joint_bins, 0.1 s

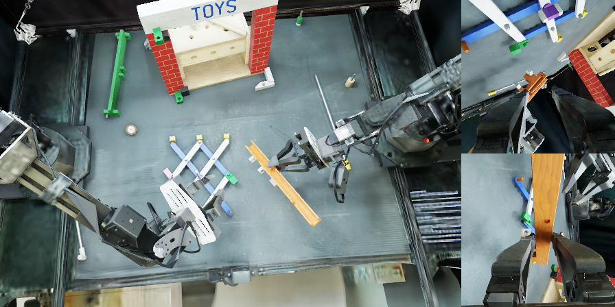R joints 13 -8 63 -1 -31 -73, -90 -95 113, -23 87 -44, 15 48 87, 19. L joints -40 21 11 55 74 93, -124 41 118, 65 -46 -61, 75 50 42, 27. Camera -290 14 818, 32 -2 -95, -8 -100 -1

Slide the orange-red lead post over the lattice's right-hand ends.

129 137 127 137 112 133 27 127 133 125 138 131 132 151
